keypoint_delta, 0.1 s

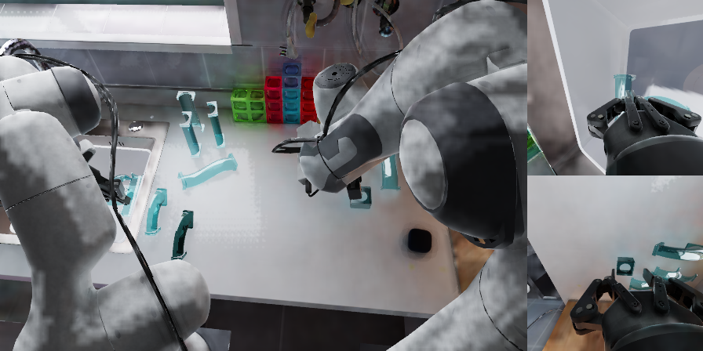R 159 845 503, 21 98 -3, 4 2 100, 64. L -462 1046 592, 51 86 -2, -86 51 7, 6. Camera 1117, -5 84 53, 100 6 0

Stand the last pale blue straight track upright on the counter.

R500482514496501500469503508 L489454481523488512510492518
